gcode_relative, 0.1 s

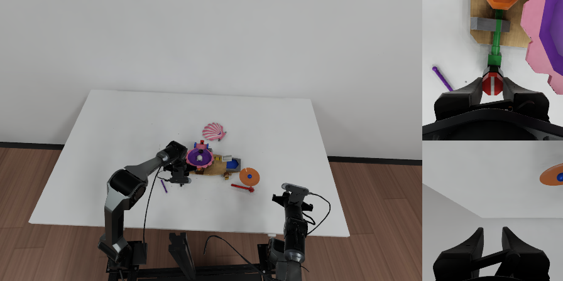R 207 -362 175, 77 -26 -58, 29 96 -5, 23. L 325 94 66, 0 1 -100, 0 -100 -1, 26. Camera -156 -22 1053, 57 -2 -82, 1 -100 3

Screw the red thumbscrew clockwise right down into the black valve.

T2 G91 G1 X0.9 Y-0.7 Z-0.4 A-0.2 B-0.1 C0.1 S37.0
